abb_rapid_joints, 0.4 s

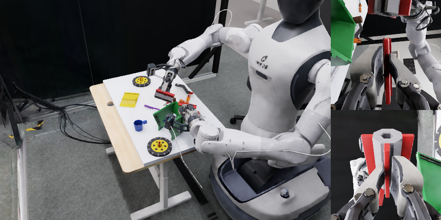R joints -108 -14 93 -110 52 -1 29, 459 -251 248, 66 71 -23, 2 -32 -95, 6. L joints 55 -82 -47 -70 -24 -6 -61, 411 -131 226, -10 -99 -6, -14 -5 99, 6. Camera 880 695 971, -32 -71 -63, -91 41 0
T_ROB_R: MoveAbsJ [-107.6,-13.8,93.3,-109.6,52.3,-1.4,29.0], vmax, fine, tool0;
T_ROB_R: g_MoveTo 6.1;
T_ROB_L: MoveAbsJ [55.4,-81.7,-46.9,-70.4,-24.0,-6.0,-60.7], vmax, fine, tool0;
T_ROB_L: g_MoveTo 5.5;

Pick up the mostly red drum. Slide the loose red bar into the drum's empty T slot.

T_ROB_R: MoveAbsJ [-100.1,-24.4,84.0,-101.2,53.5,-12.5,37.4], vmax, fine, tool0;
T_ROB_R: g_MoveTo 0.0;
T_ROB_L: g_MoveTo 0.0;
